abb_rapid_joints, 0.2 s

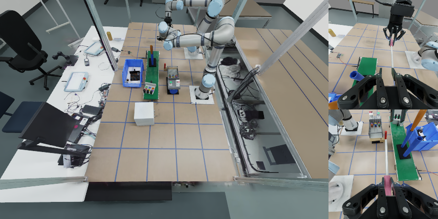R joints 62 -105 116 -88 -65 -119, 396 -303 272, 1 46 -89, 100 -3 0, 20. L joints -108 -96 -101 -59 48 62, 438 -100 331, -4 -69 -72, -99 -4 10, 33. Camera 461 1142 1032, -4 -49 -87, -100 0 5
T_ROB_R: MoveAbsJ [62.0,-105.2,115.6,-87.8,-65.1,-118.7], vmax, fine, tool0;
T_ROB_R: g_MoveTo 20.3;
T_ROB_L: MoveAbsJ [-108.1,-95.8,-101.1,-59.5,48.1,61.5], vmax, fine, tool0;
T_ROB_L: g_MoveTo 33.2;

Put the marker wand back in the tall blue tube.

T_ROB_R: g_MoveTo 0.3;
T_ROB_L: MoveAbsJ [-110.8,-93.1,-108.8,-50.1,48.2,64.2], vmax, fine, tool0;
T_ROB_L: g_MoveTo 33.7;
